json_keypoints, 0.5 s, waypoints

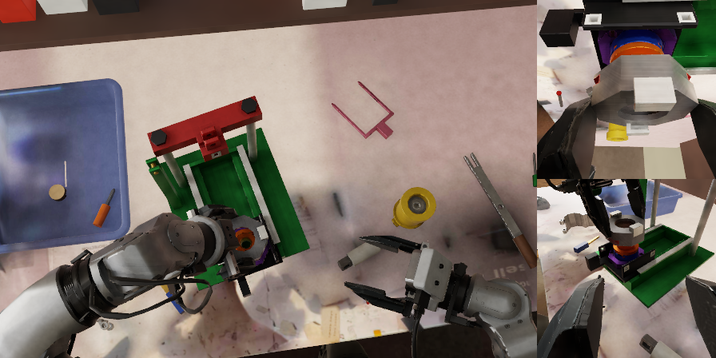R 203 -106 128, 40 89 -22, 91 -41 0, 56. L 253 45 97, 14 -47 -87, 97 26 2, 62. Camera 107 22 899, 27 -3 -96, -9 -100 0
{"right": {"points": [154.6, -212.4, 154.1, 168.2, -90.1, 127.9, 237.3, -121.3, 127.7]}, "left": {"points": [235.5, 101.4, 201.3, 292.5, 55.8, 97.6, 213.2, 34.4, 96.0]}}

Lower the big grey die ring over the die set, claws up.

{"right": {"points": [154.6, -212.4, 154.1, 167.5, -89.7, 127.9, 238.1, -121.7, 127.7]}, "left": {"points": [234.9, 100.7, 197.0, 272.6, 48.9, 93.5, 233.6, 38.2, 92.6]}}
